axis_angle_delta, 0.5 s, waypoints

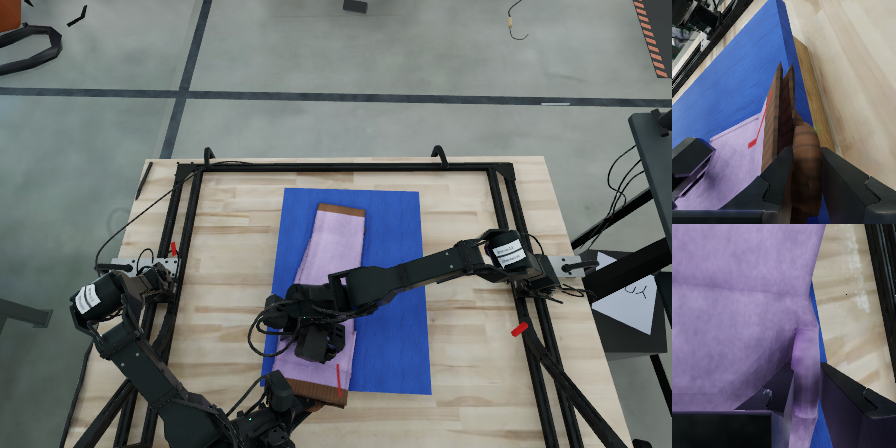R -133 125 118, -27 65 -71, 24 76 60, 12. L -265 75 131, 30 -81 -51, -70 17 -69, 12. Camera -254 6 919, 44 1 -90, -1 -100 -2

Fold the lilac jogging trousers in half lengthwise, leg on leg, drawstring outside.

right position: 0.0 0.0 -0.2; rotation: -0.35 -0.94 -0.06 1.3; gripper: 2.6
left position: -0.1 0.0 -0.3; rotation: 0.69 0.72 0.10 0.5; gripper: 0.0
